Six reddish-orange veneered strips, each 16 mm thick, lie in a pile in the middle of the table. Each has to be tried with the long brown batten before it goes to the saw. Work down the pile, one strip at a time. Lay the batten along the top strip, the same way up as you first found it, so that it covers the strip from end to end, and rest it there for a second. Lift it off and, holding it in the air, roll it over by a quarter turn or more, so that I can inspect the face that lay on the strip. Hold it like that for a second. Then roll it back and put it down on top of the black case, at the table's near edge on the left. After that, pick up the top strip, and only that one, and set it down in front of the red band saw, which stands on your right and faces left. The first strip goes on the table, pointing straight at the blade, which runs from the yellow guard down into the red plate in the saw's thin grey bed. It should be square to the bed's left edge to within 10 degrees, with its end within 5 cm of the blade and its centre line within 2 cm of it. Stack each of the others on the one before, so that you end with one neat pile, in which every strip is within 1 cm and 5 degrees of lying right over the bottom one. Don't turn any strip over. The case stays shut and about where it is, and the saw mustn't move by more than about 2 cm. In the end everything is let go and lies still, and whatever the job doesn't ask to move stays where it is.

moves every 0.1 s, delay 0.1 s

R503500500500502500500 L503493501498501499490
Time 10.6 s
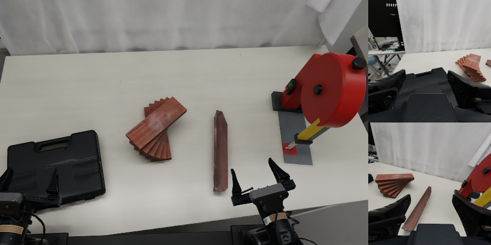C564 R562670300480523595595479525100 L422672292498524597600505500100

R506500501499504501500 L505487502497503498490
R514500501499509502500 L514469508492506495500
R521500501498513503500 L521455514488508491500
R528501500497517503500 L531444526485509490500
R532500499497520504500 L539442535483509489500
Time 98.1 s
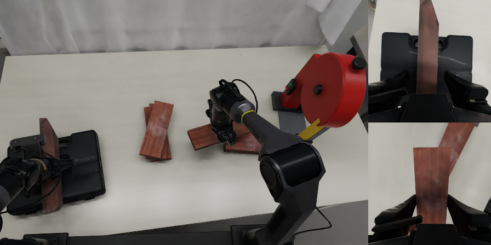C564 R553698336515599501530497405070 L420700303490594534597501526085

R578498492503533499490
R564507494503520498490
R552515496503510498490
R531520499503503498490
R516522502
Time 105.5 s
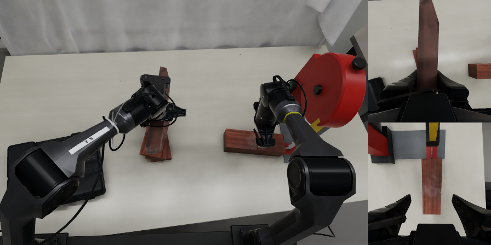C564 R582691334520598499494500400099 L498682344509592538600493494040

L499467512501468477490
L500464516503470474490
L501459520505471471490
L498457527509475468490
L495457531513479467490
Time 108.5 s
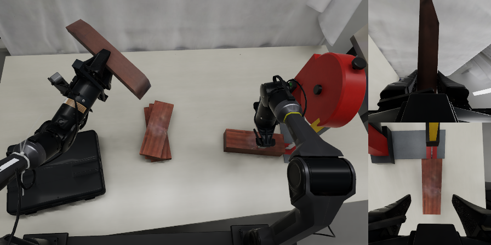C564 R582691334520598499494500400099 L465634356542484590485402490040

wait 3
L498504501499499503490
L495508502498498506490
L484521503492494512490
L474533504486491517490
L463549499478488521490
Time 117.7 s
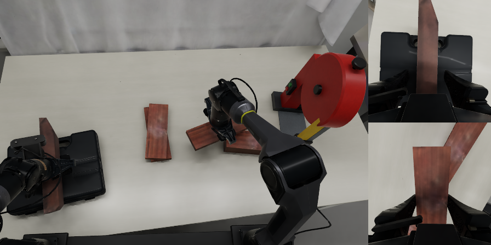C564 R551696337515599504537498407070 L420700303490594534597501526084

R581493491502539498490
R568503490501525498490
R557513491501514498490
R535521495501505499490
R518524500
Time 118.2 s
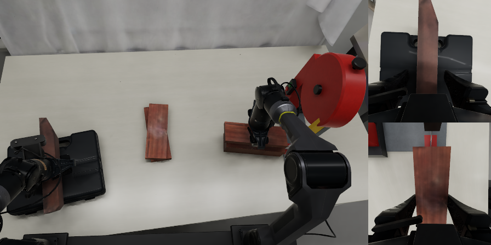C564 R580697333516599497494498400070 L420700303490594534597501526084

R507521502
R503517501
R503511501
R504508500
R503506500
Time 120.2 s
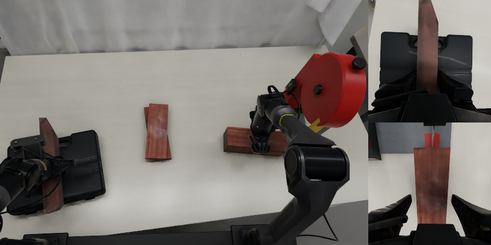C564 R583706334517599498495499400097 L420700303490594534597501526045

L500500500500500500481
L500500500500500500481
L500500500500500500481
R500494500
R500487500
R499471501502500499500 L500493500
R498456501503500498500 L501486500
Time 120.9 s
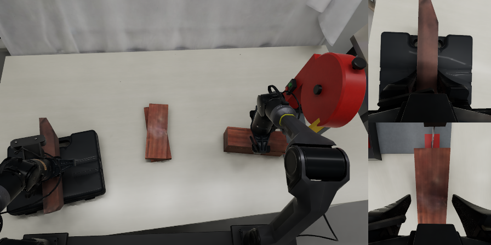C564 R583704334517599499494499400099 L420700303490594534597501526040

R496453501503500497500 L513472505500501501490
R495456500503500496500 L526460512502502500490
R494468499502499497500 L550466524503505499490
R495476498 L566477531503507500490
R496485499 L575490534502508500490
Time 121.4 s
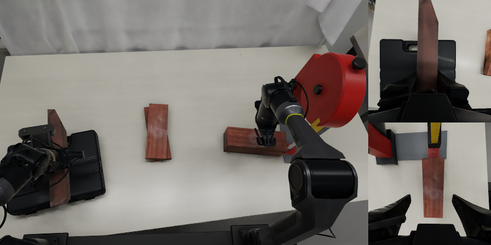C564 R583690335520598503494504400099 L431691308491594532597501522040

R497490499 L578496534502508500490
R498493499 L578497534502509500490
R498493499 L579497534502509500490
R498493500 L579497534502509500490
R498494500 L579497534502509500490
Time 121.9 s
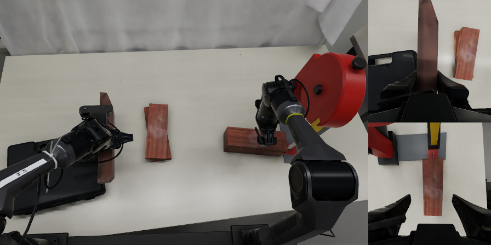C564 R582688334520598503494504400099 L463692324495594534600502510040

R498495500 L575497532501508500490
R499497500 L572498530501508500490
R499498500 L559506523501505500490
L548514517501503500490
L529518509
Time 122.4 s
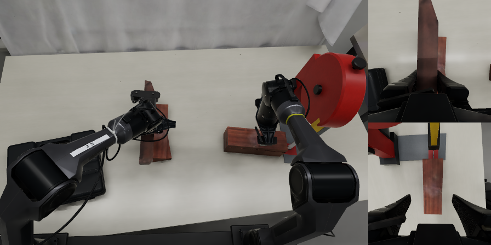C564 R582687334521598503494504400099 L491697339498594534600502499040

L515518504
L507511502
L506504503503501498490
L505499502503501498490
L503500501503501499490
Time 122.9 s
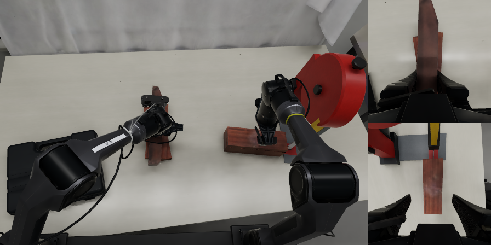C564 R582687334521598503495504400099 L496706341497594533600503500040

L502500500
L502500499
L502499498
L502499498
L502499498
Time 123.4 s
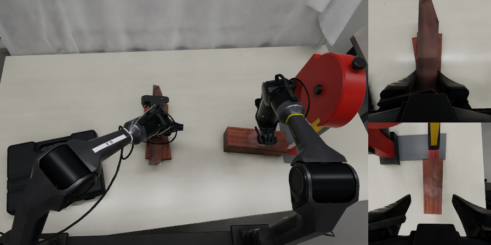C564 R582687334521598503495504400099 L496706341498594534600502500040

L502499498
L502499498
L501499498
L501499498
L501499498
hold
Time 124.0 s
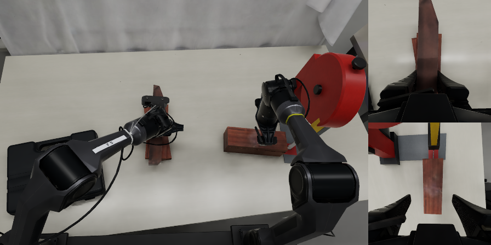C564 R582687334521598503495504400099 L496706341498593535600503499040

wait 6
L500492500
L500484500
L500461500
L500438502
L501425511504493492490
L502421519507487484490
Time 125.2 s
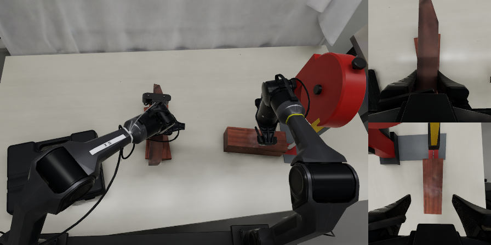C564 R582687334521598503495504400099 L497698340496594533600504500040

L502439523507478479490
L499455523506472476490
L496466525505469475490
L498468527506469473490
L497465533510474469490
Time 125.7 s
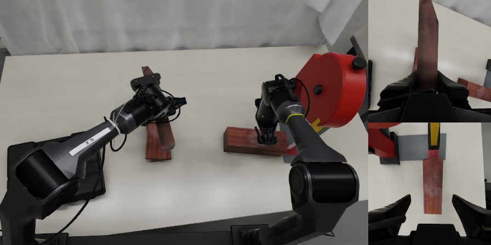C564 R582687334521598503495504400099 L498681345508591541593479530040

L496462539514479466490
L492458542518484464490
L489455542521487463490
L484450537524490463490
L481445533526491463490
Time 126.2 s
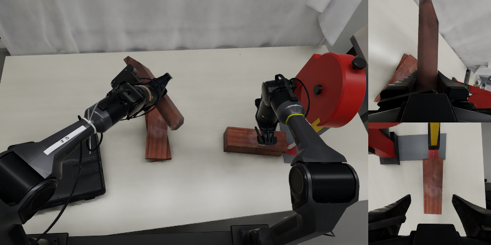C564 R582687334521598503495504400099 L495673357529574560565439545040

L475439526527492464490
L470434520528492464490
L463429510529493465490
L458426503530493465490
L456427495529494467490
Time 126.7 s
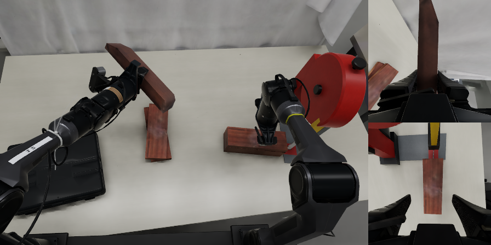C564 R582687334521598503495504400099 L483659363545536582526407526040

L457430490528494470490
L462437487525495474490
L465444486522496478490
L473453489518497484490
L479460492515498488490
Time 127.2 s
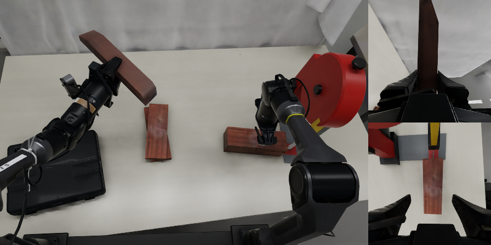C564 R582687334521598503495504400099 L469643357544499590494400502040

L487467496512498493490
L490472499510498495490
L492475500508499496490
L493476501508499497490
L493476501508498497490
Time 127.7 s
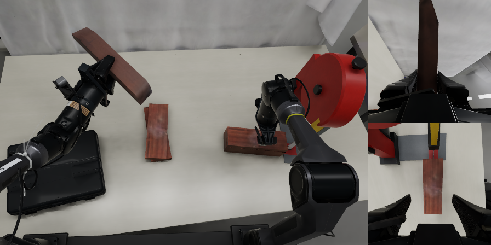C564 R582687334521598503495504400099 L467640356543492590488401497040

L494476500508499497490
L495479500507499498490
L496484501505499498490
L499490501503499499490
L500496501
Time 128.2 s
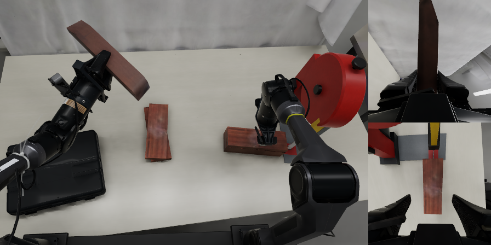C564 R582687334521598503495504400099 L465635356542485590486402490040

hold
hold
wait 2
L497505501499499503490
L494508502498498506490
L484521502492494512490
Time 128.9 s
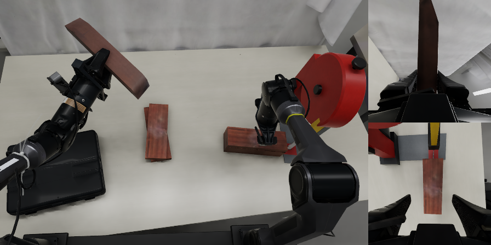C564 R582687334521598503495504400099 L465634356541484590486402489040

L474533503486491517490
R493500501 L463549499478488521490
R486500501500499500500 L454561495472487522490
R469500503500491500500 L450567485469487523490
R457501504499484500500 L448568477468489523490
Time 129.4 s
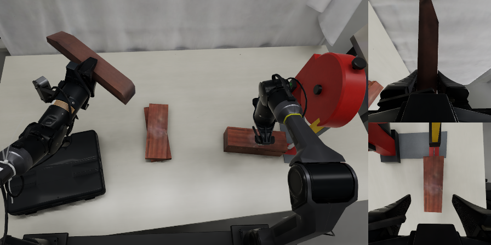C564 R579687335520598504497505400099 L452646355529513595509401511040

R449501505499475500500 L450566466467492524490
R446501506499470500500 L451564459467494524490
R446503506498466500500 L455561450467498525490
R445504508498464500500 L457559443466501525490
R444507508498463500500 L464553438467507525490
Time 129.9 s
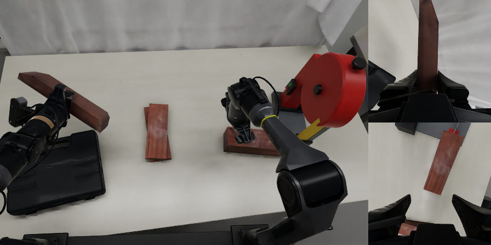C564 R558685336518598511533504406099 L433668340509558581535422552040

R444509508498463500500 L469549436467511524490
R443511508498463500500 L477541441471517524490
R442511508498463500500 L481536446475522523490
R442512507498463500500 L486530455480526523490
R442512507498463500500 L490527462483529522490
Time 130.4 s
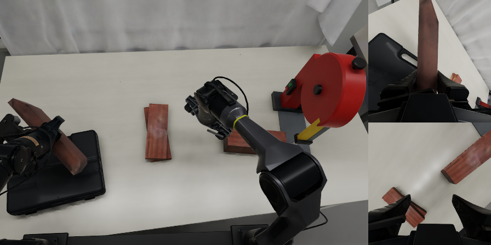C564 R535687338513598517577501436099 L423681319500583555567459562040

R442513507499464500500 L492525467484529521490
R443514507499464501500 L492525469485528520490
R446514506499467501500 L491527470485524518490
R449514506499470500500 L491530470485521517490
R454513505499478500500 L493533474487513513490
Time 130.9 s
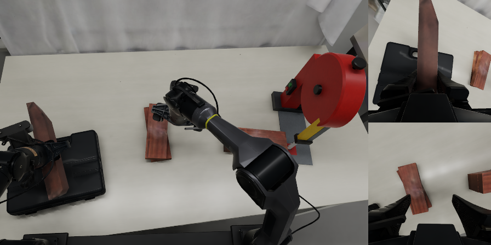C564 R512691340505598520598499480099 L421688309496590543593487535040

R458512504499484501500 L496536478489508511490
R469511502498491501500 L497532483491503507490
R478510501498495500500 L497526488493500504490
R488508499498498500500 L497521490494499502490
R495507498 L497520490494499502490
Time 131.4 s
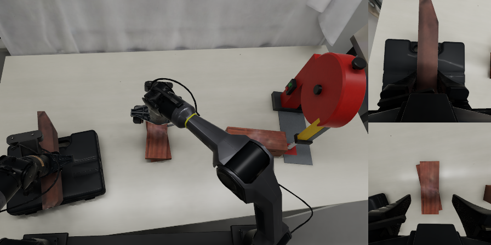C564 R498693342500598522600501499099 L421696305491592538597499526040

R498506498 L497517489494499502490
R499506498 L497515488494499502490
R499506498 L497513488494499502490
R498506498 L497512488494500502490
R499506498 L497512488493500502490
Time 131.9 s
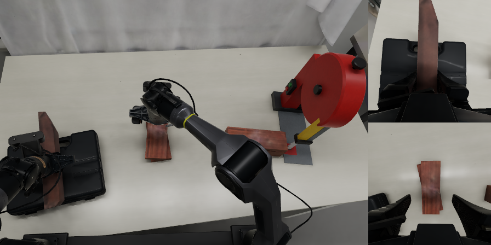C564 R497693342500598521600500499099 L421697306491592539597499526040

R499504499 L497512488493500502490
L497510490494500502490
L497507492496499501490
L498504494497499501490
L499502497
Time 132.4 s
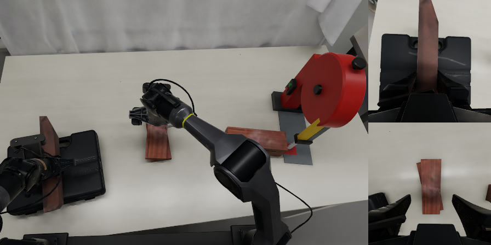C564 R497695341500598520600500499099 L420700303490593535597501526040

hold
hold
hold
R500506501 L500500500500500500540
R500512502499500500500 L500500500500500500540
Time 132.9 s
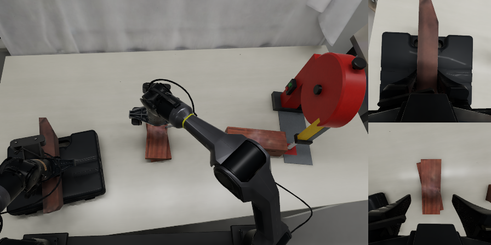C564 R497695341500598520600500499099 L420700303489594534596501526044

R500528503497500500500 L500501500500500500535
R499541504496500500500 L500501500500500500515
R500544505
R502542504
R503530503
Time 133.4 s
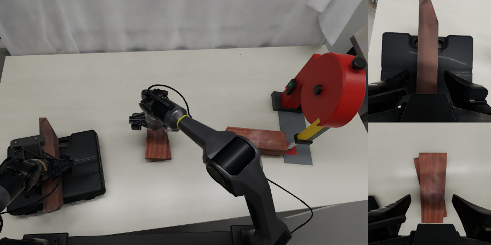C564 R496707342501599516600499500099 L420700303489593534596502526084

R502521502
R503511502
R503506502
R503503502
R504503502
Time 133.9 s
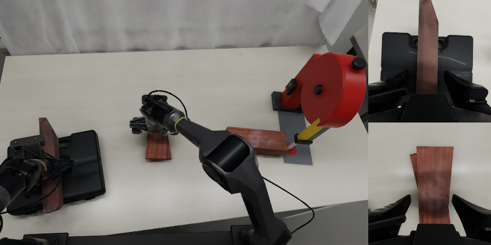C564 R496713342500599516600499501099 L420700303489594534596502526084

R504503502
R504503502
R503502501
R502501501
hold
hold
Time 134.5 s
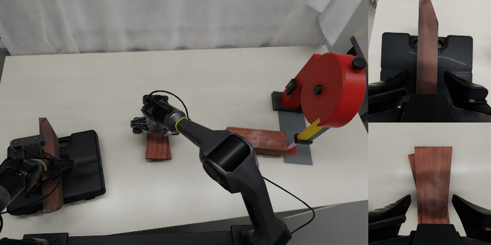C564 R497714342500599516600500500099 L420700303489593534596501526084

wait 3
R500500500500500500460
R500500500500500500460
R500500500500500500466
R500500500500500500481
R500500500500500500481
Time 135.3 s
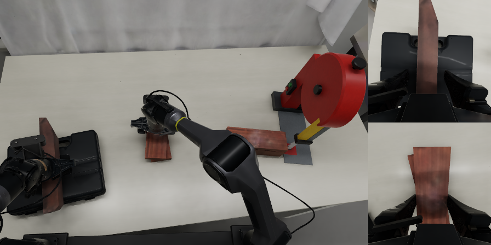C564 R497714342500599516600500500070 L420700303489593534596501526084

R500500500500500500481
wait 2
R500493500
R500486500
R504465499500504500490
R507445500500509500490
R527436498502523501490
R546436496503535502490
R565455493502544502490
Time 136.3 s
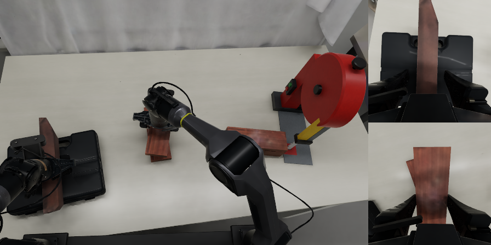C564 R502701342503599515599499485070 L420700303489593534596501526084

R576474490500547500490
R579486488500548499490
R579488488500547499490
R578487488501547500490
R577486489502547500490
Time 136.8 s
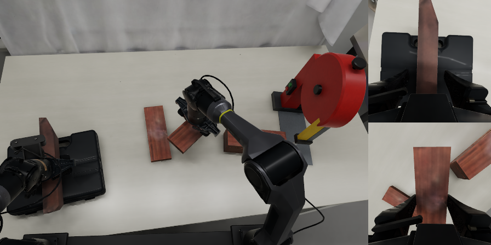C564 R533694339512599510568499427070 L420700303489593534596501526084

R577487488502547500490
R577488487503547500490
R577489486501541499490
R576491486500536499490
R564501488499521499490
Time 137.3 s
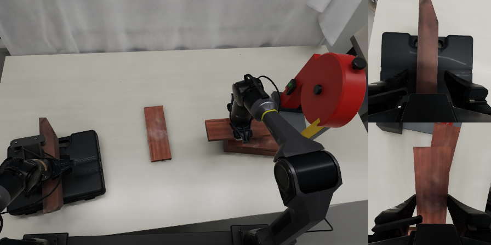C564 R566692337516599502508501400070 L420700303489593534596501526084

R552511489499510500490
R531517494
R515520499
R505517501
R501514501
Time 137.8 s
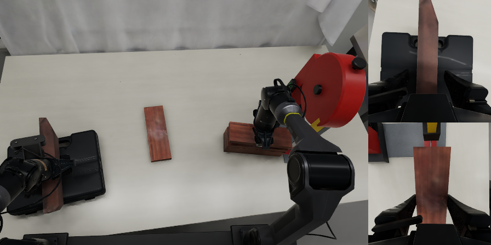C564 R583698333516599498493499400070 L420700303489593534596501526084

R501509501
R501506500
R501503500
R501502500
hold
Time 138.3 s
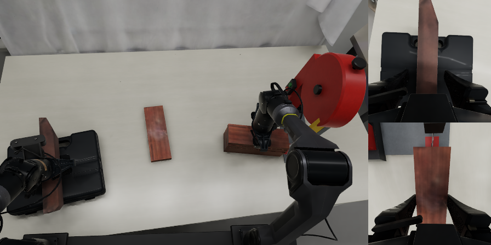C564 R583701334516599499494500400070 L420700303489593534596501526084

hold
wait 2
R501500499499500499530 L500500500500500500460
R501500499500500499530 L500500500500500500460
R501500500500500499522 L500500500500500500460
L500500500500500500470
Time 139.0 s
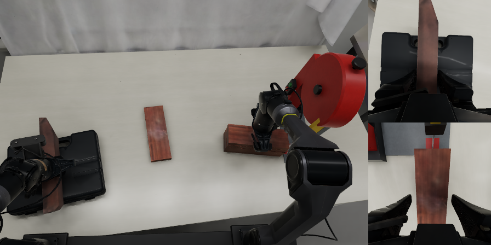C564 R583701334517599499495500400097 L420700303489593534596501526045

L500500500500500500481
L500500500500500500481
L500500500500500500481
R499494500
R499487500
R498471501502500499500 L500493500
R498456501505500498500 L500486500
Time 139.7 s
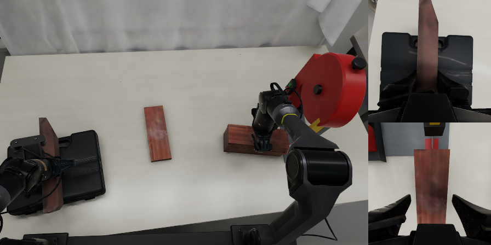C564 R584701334517598498494499400099 L420700303489593534596502526040

R496451502508500497500 L513473506
R495454502508500496500 L527460513
R495466501506500497500 L551466526503501498490
R496474500504500498500 L567477534504501498490
R498483500 L575491537503502499490
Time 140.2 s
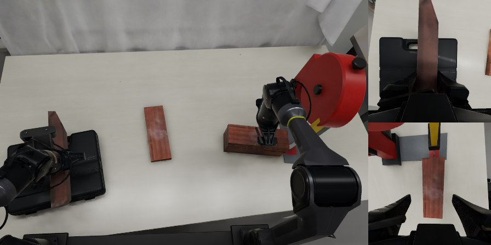C564 R582686334521598506494508400099 L431693307490594531597503524040

R499488500 L578497537503502500490
R499491501 L578499537503501500490
R499491501 L578499537503501499490
R499491501 L578498537502502499490
R500492501 L578498536
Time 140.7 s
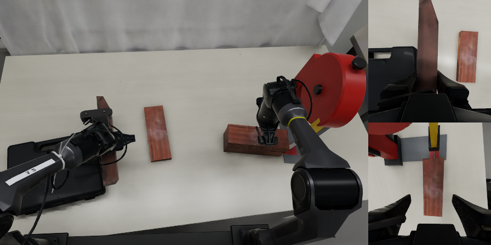C564 R582684334521598507494508401099 L463695323491594533598503520040

R500493500 L575498534502502500490
R500496500 L571500531
R500498500 L558507525
L546514520
L526517512
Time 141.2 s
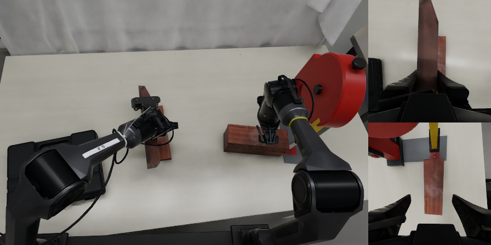C564 R582683334521597508494510401099 L492702338491593534599504516040

L513516507
L506509504
L505501506503500497490
L505498506503501497490
L503499504502501498490
